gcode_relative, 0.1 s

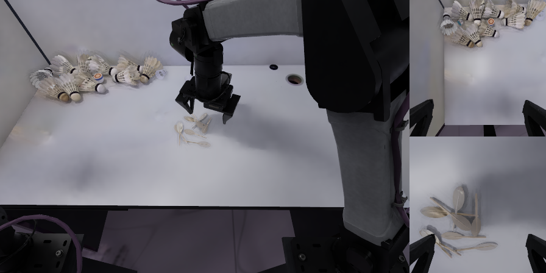R 323 -50 54, -1 0 -100, -35 -94 1, 90. L 273 352 306, 47 0 -88, -2 -100 -1, 90. Camera -51 -51 495, 57 2 -82, 1 -100 -1

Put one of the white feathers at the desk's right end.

T1 G91 G1 X0.0 Y0.0 Z0.0 A0.0 B0.0 C0.0 S85.6
